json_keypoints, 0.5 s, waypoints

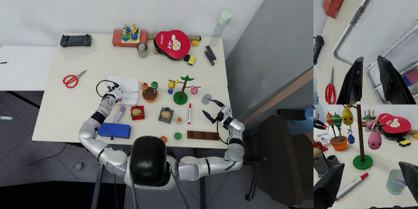R 324 -279 151, 69 71 -17, 72 -70 -1, 82. L 431 255 83, 80 -2 -60, -49 -58 -64, 21. Camera -5 -18 1004, 35 2 -94, 6 -100 0
{"right": {"points": [241.2, -363.3, 171.5, 287.0, -242.8, 151.1, 360.3, -314.3, 150.3]}, "left": {"points": [335.1, 257.7, 154.4, 421.0, 243.5, 69.3, 441.3, 267.5, 95.7]}}

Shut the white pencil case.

{"right": {"points": [241.3, -363.4, 171.3, 287.0, -242.9, 150.9, 360.4, -314.5, 150.0]}, "left": {"points": [372.4, 267.0, 175.4, 464.1, 260.9, 95.6, 485.1, 260.2, 130.0]}}
